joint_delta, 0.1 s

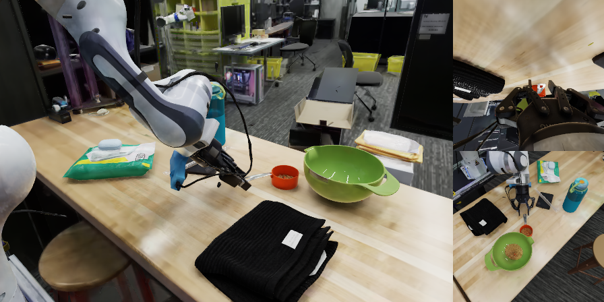R joints 57 37 -62 -131 -102 178 155, 562 -68 29, 50 -48 -72, 69 72 0, 49. Camera -8 -452 473, 70 54 -46, 60 -80 -3

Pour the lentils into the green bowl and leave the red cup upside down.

R478496533510483467518479
